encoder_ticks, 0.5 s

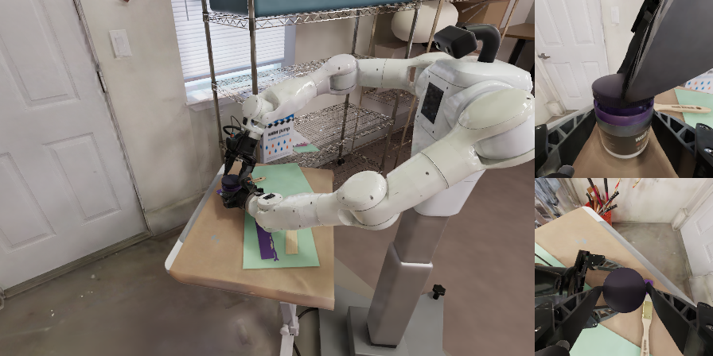R joints -5 -68 -17 -52 79 40 20, 631 -62 94, 36 35 -87, 71 -70 1, 70. L joints 38 -79 -6 -37 -62 -16 -15, 631 -59 38, 67 -70 -24, -73 -69 0, 73. Camera 386 803 666, 11 -83 -54, -99 -13 0
1996,1271,1860,1457,2951,2503,2277,70,2476,1148,1977,1632,1339,1861,1875,73

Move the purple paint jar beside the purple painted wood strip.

1986,1268,1858,1465,2949,2490,2278,85,2476,1148,1977,1632,1339,1861,1875,55
